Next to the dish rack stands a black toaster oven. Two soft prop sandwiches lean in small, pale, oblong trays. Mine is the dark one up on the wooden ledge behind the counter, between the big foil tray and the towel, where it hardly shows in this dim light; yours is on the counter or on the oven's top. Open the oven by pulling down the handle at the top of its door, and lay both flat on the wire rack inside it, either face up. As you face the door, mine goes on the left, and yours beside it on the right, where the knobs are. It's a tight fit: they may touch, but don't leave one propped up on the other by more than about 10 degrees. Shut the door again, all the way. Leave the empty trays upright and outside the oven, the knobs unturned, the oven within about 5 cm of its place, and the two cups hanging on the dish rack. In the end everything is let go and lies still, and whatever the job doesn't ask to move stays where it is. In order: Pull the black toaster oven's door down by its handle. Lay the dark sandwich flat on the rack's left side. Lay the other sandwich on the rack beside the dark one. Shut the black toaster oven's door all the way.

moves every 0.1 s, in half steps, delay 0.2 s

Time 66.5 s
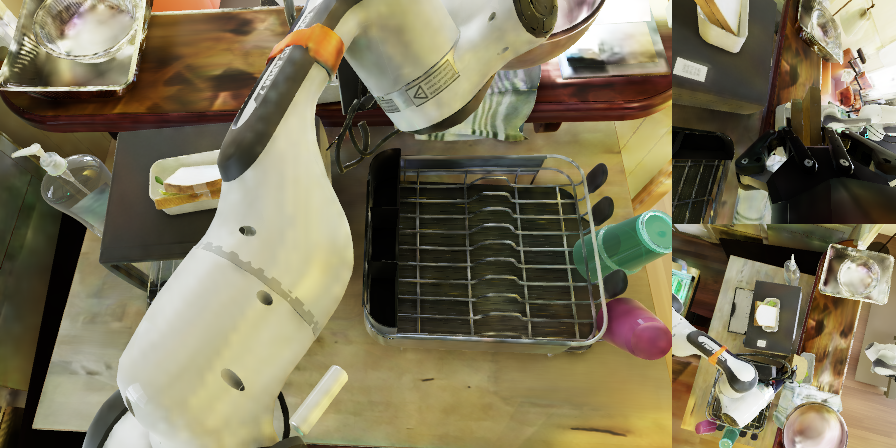C565 R488641382445568548491438578038e467601245

R501498504
R501498504
R495494464503498501490
R490490425505496503490
R484486381508496504490
R476482348509496508490
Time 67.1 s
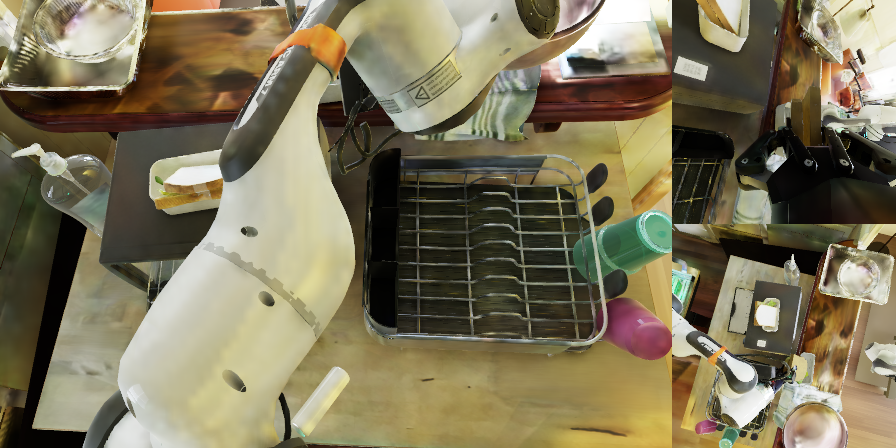C565 R488640381444568548491438578038e467599243

R464480325509496510490
R459484309510494511490
R457488304510494511490
R457492302511496513490
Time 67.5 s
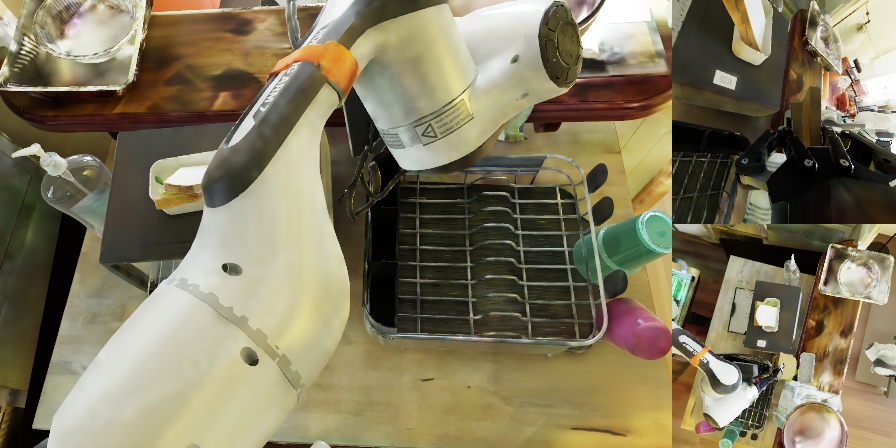C565 R488637365442565549488434575038e463585231

R455494304511496513490
R456494306511496513490
R455496311513496513490
R455498315513496513490
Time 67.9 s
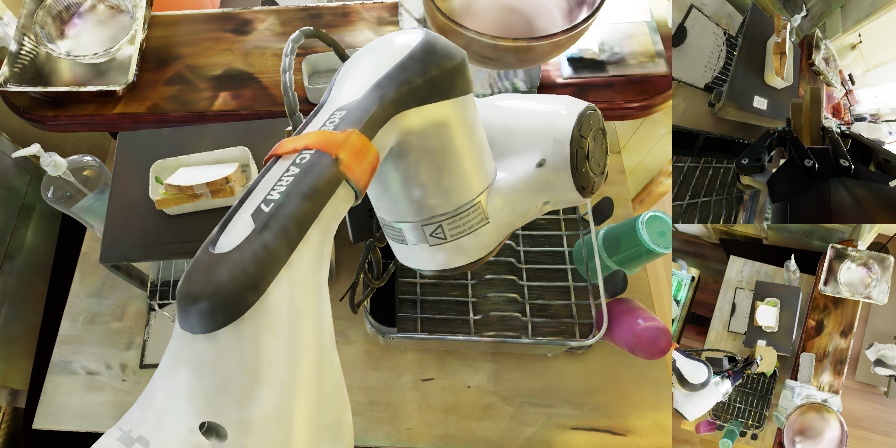C565 R485634340438561549488431571038e461571210

R453504318513496513490
R451510318513496513490
R449522323513494513490
R446530328513494513490
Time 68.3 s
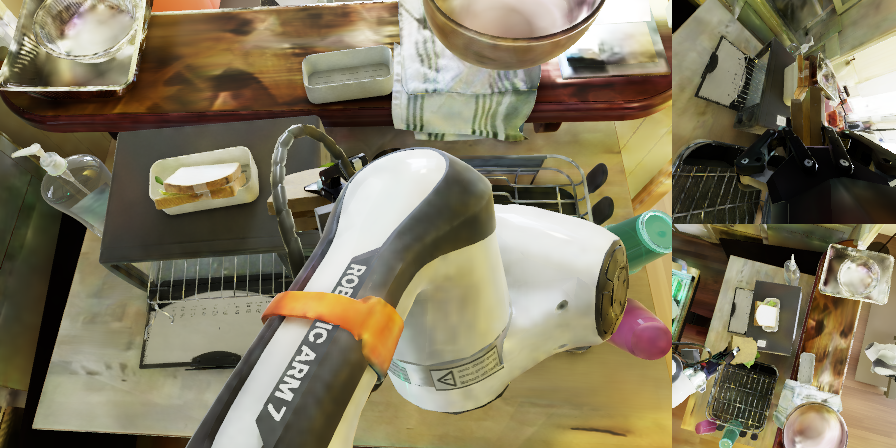C565 R480633316433556549488427567038e461565187

R440548341513494515490
R435564351511494515490
R428588374509494514490
R424604394509494514490
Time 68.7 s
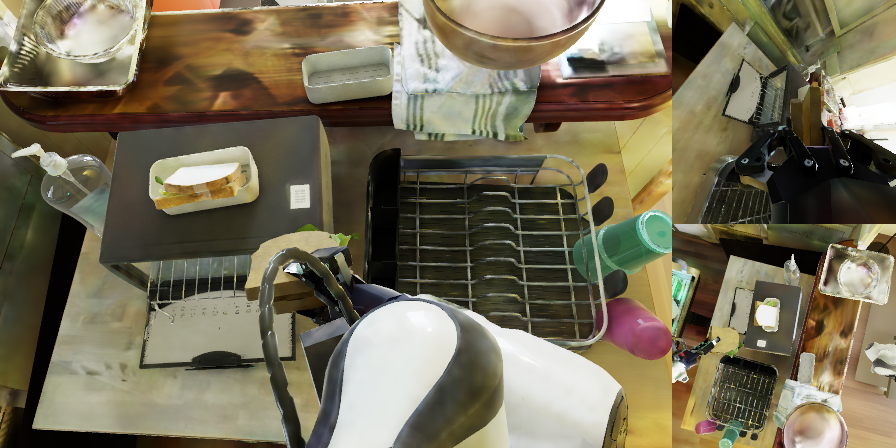C565 R474638293428551548488423563038e460565166

R418620424508494512490
R415630446508496512490
R409628471512498511490
R401624492516502512490
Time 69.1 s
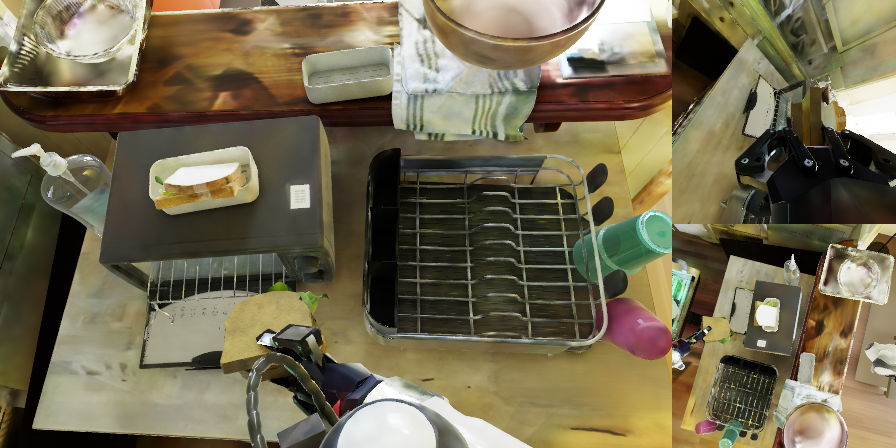C565 R464653278424546545488421560038e460567156

R394612516521506508490
R392602531525510507490
R396582542526512502490
R404568548527516500490
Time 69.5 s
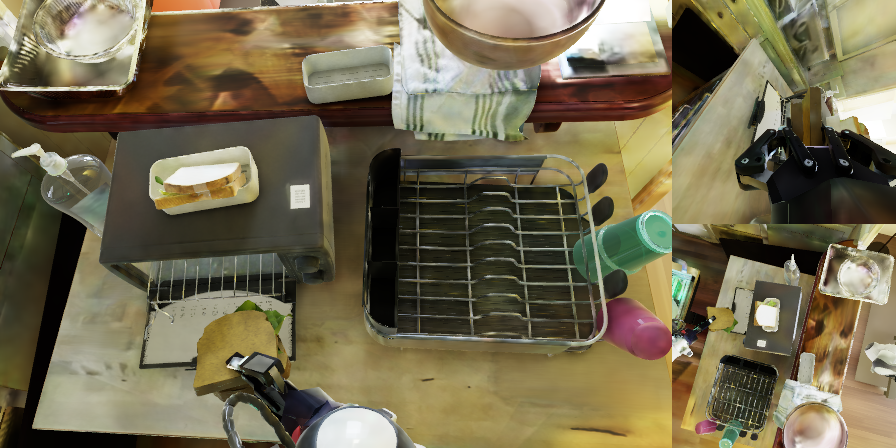C565 R449669276422539549490415551038e462567160

R423552548524516496490
R436542544521516493490
R448536540519516494490
R451532537517516494490
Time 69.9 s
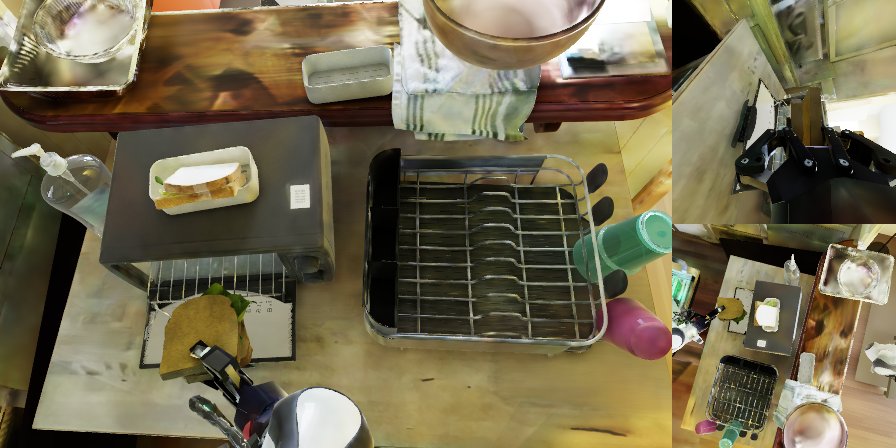C565 R434676283424530558492408538038e464565171

R470528524511512494490
R485524513503508497490
R500518506500506500490
R506512506499508503490
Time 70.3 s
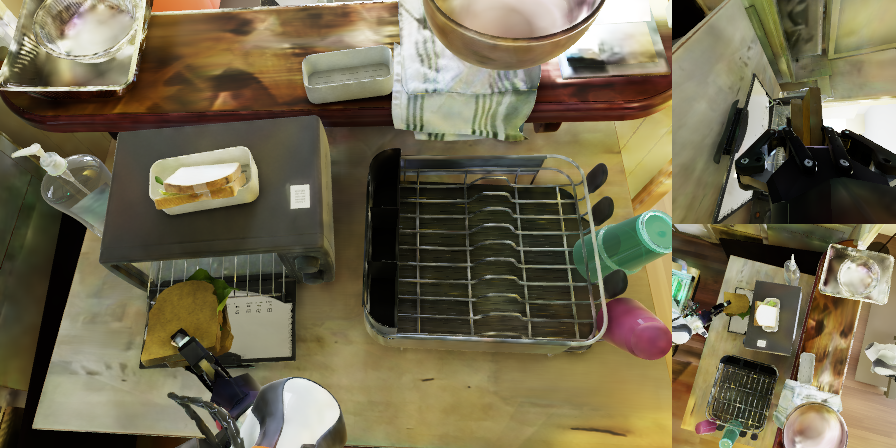C565 R426679287428527564490405529038e462564178

R506510506499508503490
R506510506499508503490
R503510503
R500508500
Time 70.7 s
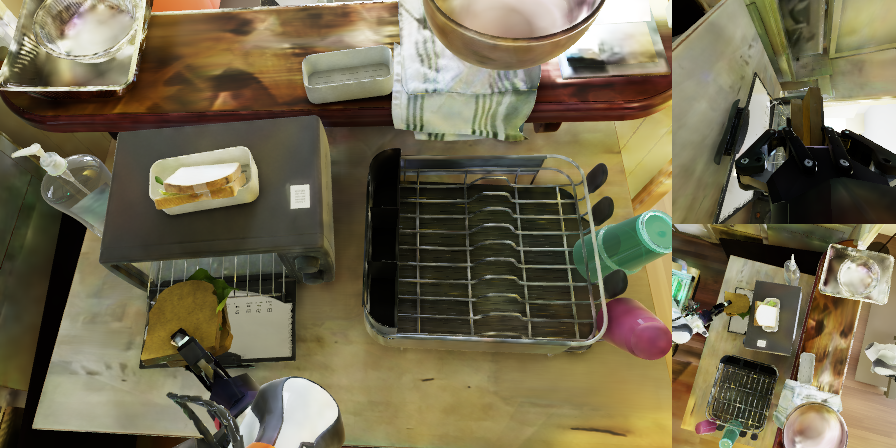C565 R426680288429527565490405529038e461564179

R499506498
hold
hold
hold
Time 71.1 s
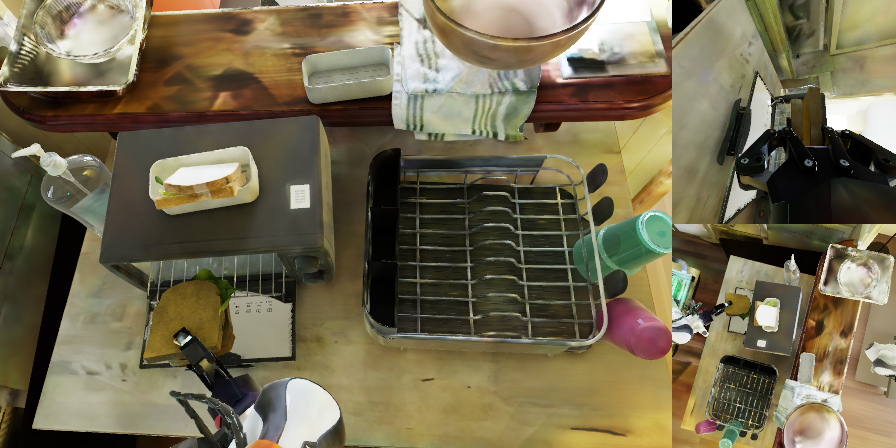C565 R426681288430527566491405530038e461564180

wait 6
R488502527500506500490
R473508553500514500490
R470512556500512500490
R463524569497512497490
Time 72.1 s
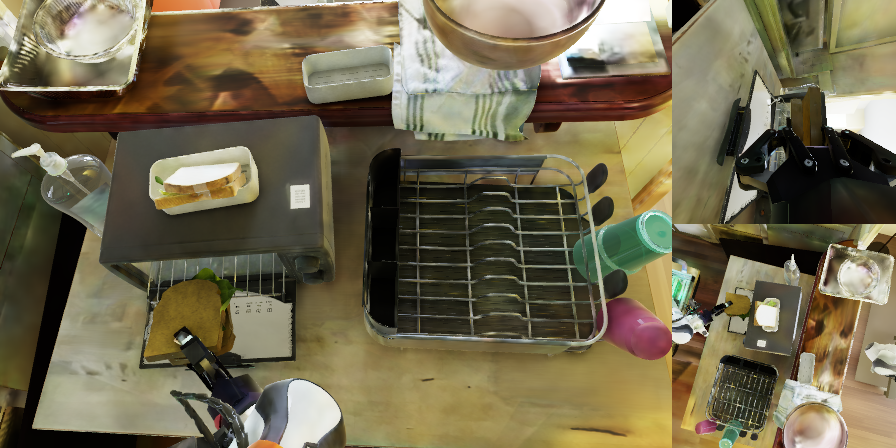C565 R426681290431526568493405529038e461564181

R463532581496514495490
R471530573496512495490
R468534576494510496490
R469534579494510496490
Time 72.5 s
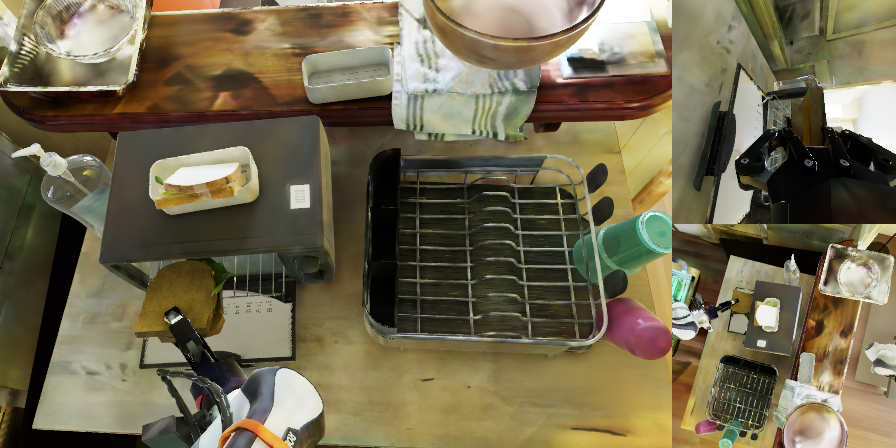C565 R421681298437523574497404528038e457564187

R477528566496508495490
R477528566496506495490
R480528561496506495490
R483526558496506495490
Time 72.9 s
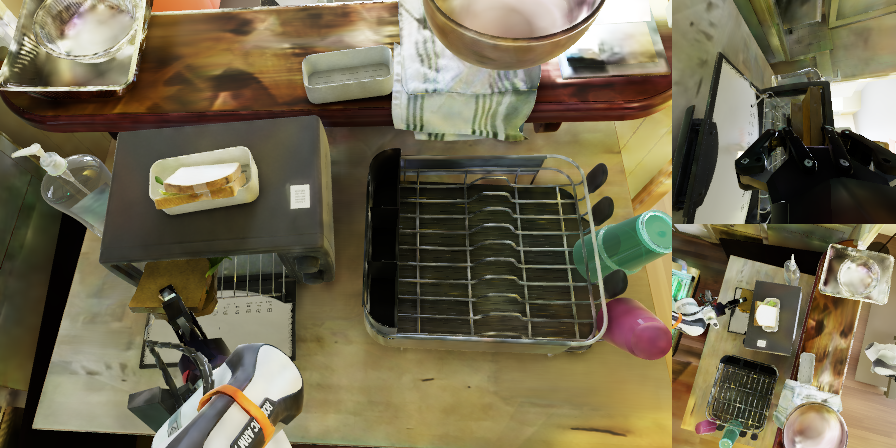C565 R417683307441524577499404529038e452565196

R485522545495502497490
R486522540495502497490
R489520537
R488518535
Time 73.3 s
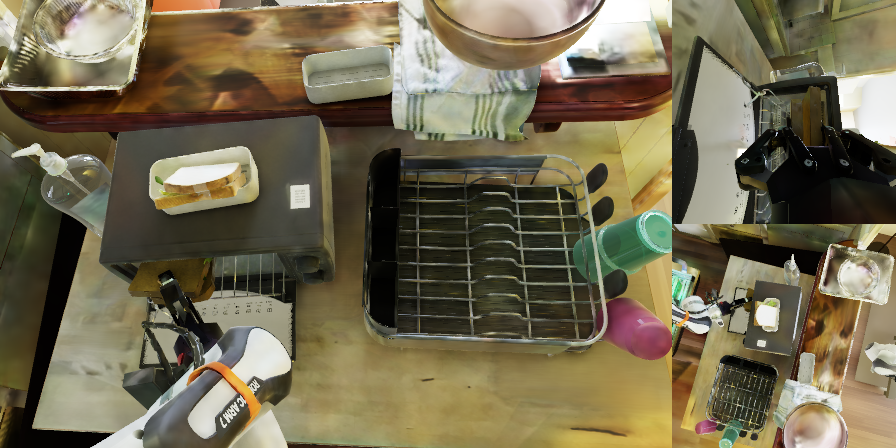C565 R415685313443524579499404529038e448567201

R487516532
R487516532496502499490
R486516530
R486516530494502500490
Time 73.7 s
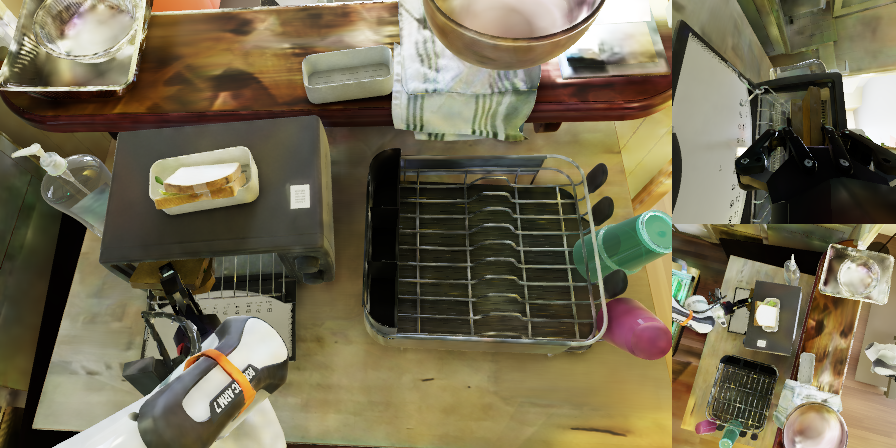C565 R414685317444524579499404528038e446568204

R487516525494502500490
R490514520494500500490
R492514513494500500490
R493512511494500500490
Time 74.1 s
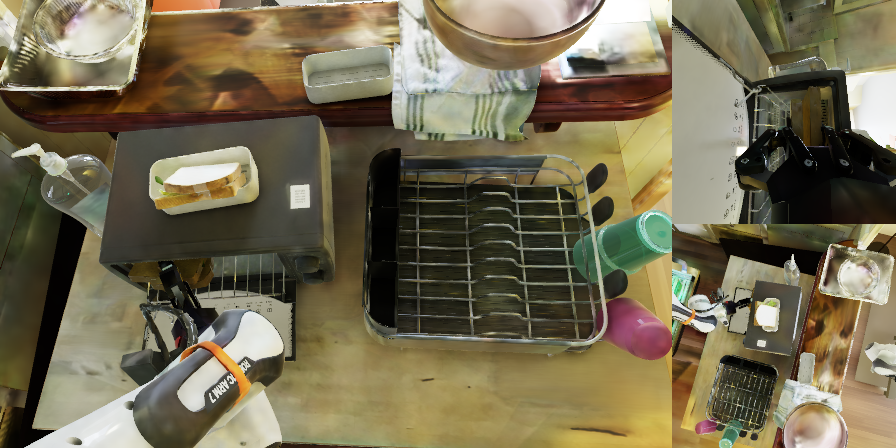C565 R413686319445524580499404528038e445569206

R495512510494500500490
R495510510494500500490
R494510508
R496508506
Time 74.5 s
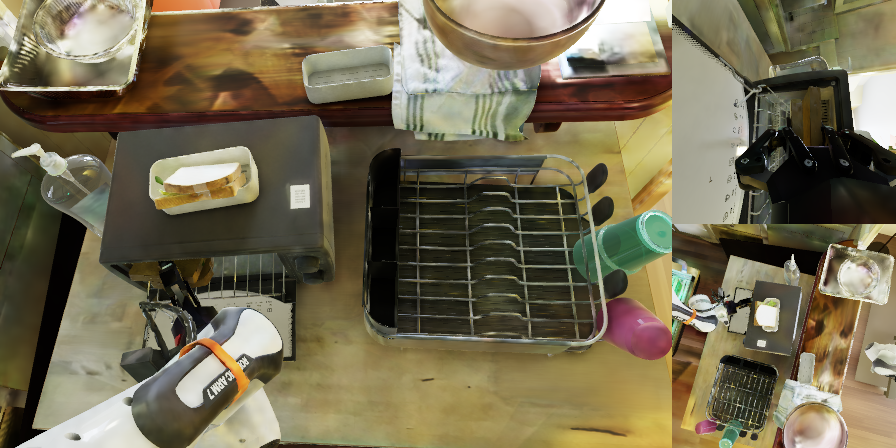C565 R413686320445525580499404529038e444569207

R499504503
hold
hold
hold
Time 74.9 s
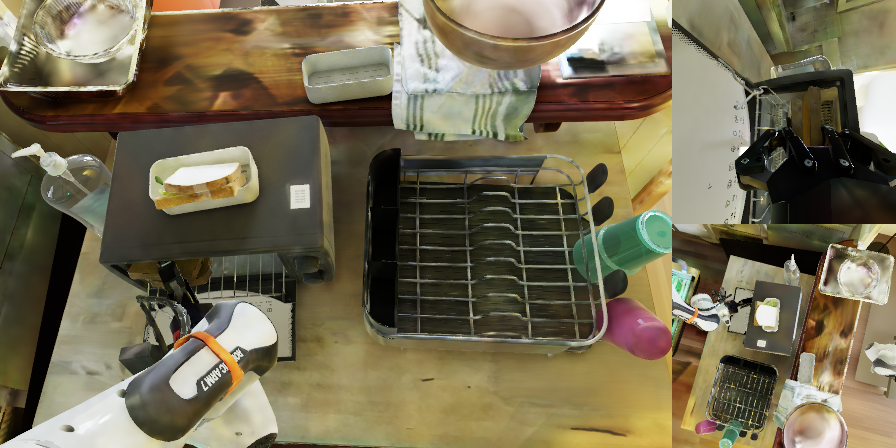C565 R412688321445526579499405531038e444569208

hold
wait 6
R502498499502500499521
R501498497502500499521
R499498498502500499521
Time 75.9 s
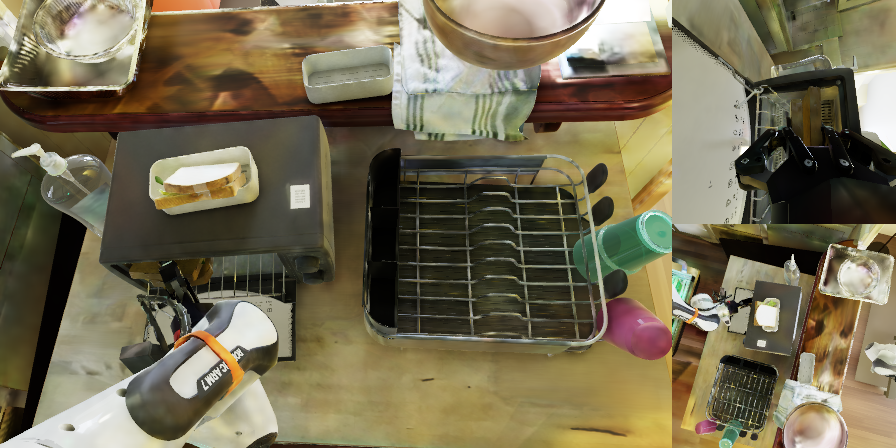C565 R412688321445527579499405531038e443569208

R499498498502500499516
R499498498502500499506
hold
hold
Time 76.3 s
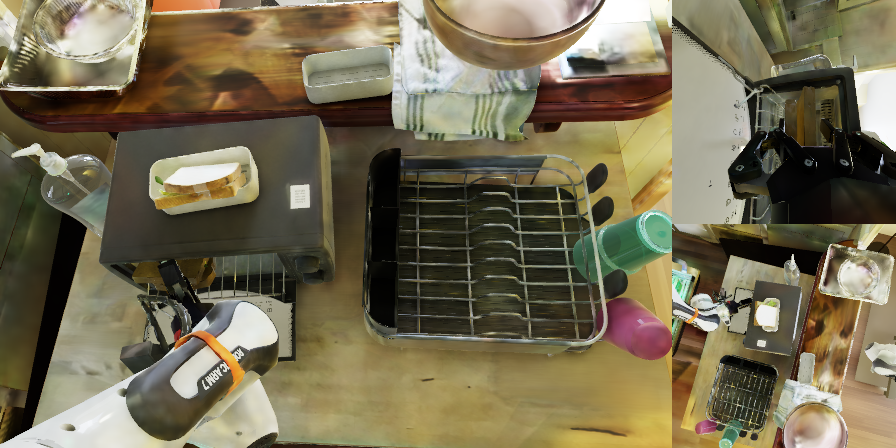C565 R412688321445527579499405531060e444569208

hold
hold
hold
hold
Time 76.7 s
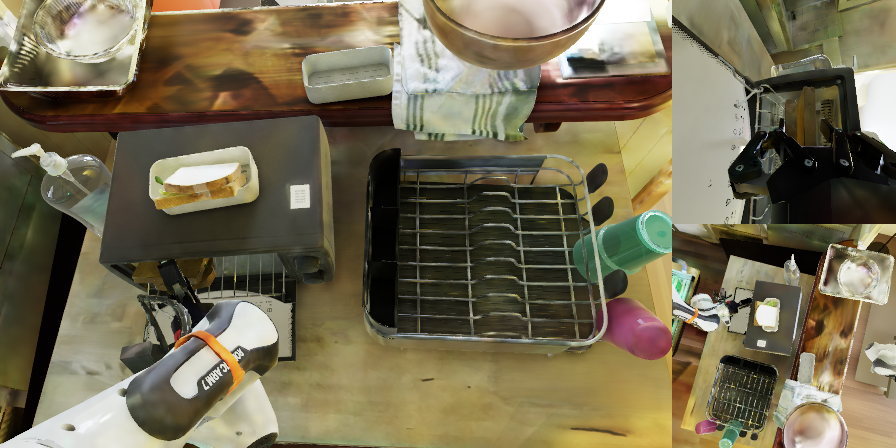C565 R412688321445527579498405531059e444569208

hold
R501498470498500501500
R501496445496500501500
R504494421494500500500
